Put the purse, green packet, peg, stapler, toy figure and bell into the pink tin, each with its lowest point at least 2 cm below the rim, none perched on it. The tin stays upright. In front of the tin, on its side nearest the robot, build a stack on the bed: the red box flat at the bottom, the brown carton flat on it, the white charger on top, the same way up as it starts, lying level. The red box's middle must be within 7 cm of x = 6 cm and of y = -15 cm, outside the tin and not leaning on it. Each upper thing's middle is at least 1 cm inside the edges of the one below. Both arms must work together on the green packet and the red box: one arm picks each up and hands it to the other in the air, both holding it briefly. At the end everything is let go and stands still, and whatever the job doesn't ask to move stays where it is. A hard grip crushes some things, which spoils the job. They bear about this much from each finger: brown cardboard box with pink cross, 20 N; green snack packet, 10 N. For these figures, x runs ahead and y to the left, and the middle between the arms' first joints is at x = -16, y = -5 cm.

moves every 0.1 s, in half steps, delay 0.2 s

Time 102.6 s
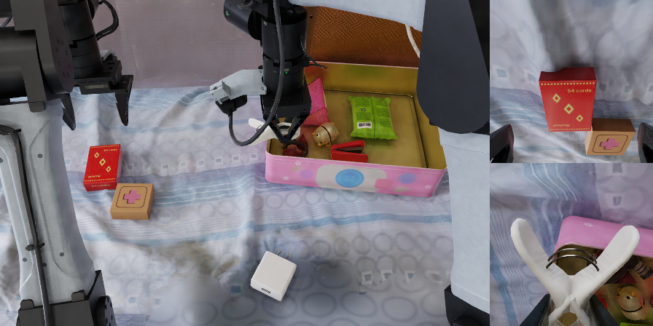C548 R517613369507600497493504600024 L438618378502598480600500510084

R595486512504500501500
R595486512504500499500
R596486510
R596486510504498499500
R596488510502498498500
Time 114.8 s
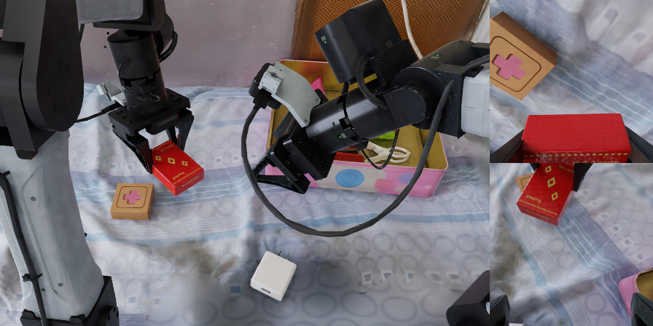C548 R506600345436572527538500593080 L471618357510598481569507572053

L545470496508464497500
L539472498507470497500
L536472499507474497500
L538472500509478495500
L536472501509480495500
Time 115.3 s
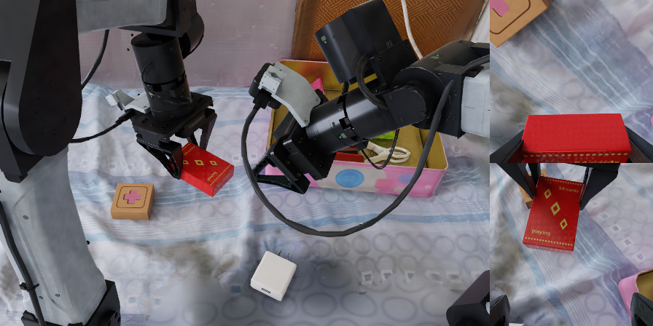C548 R506600345436572527538500593080 L478617354512598484553508585053

L532472501509482495500
L530472502509484495500
L530472500509486495500
L530472500509486495500
L526472502509488495500
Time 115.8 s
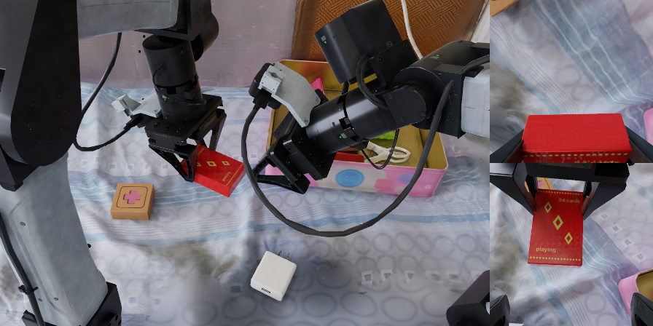C548 R506600345436572527538500593080 L482616353513598485545507589053

L519474505509492495500
L515476508509494495500
L515476508509498495500
L515476508509498495500
L515476508509498495500
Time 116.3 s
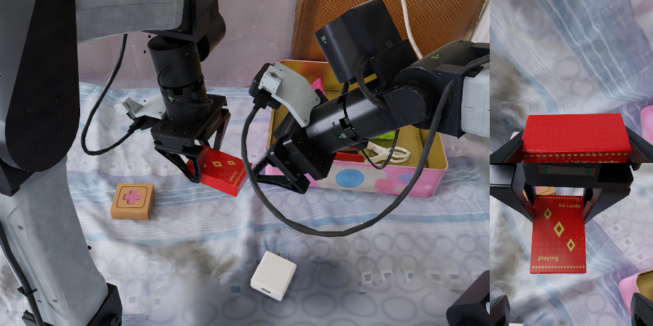C548 R506600345436572526538500593080 L484615352513598486541508591053

L513478508509498495500
L511482510507500495500
L507488509
L505492509
L503494508
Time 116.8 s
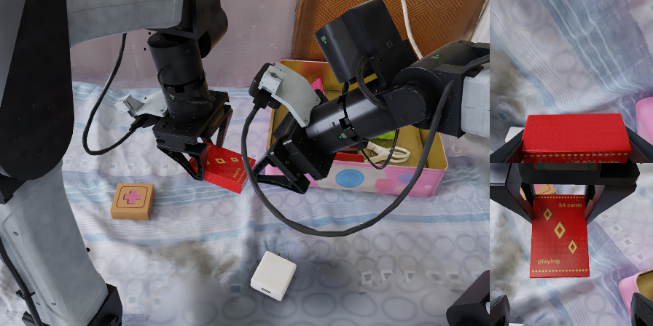C548 R506600345436572526538500593080 L485613352515598489540505591053

L501496506
L501498504
hold
hold
hold
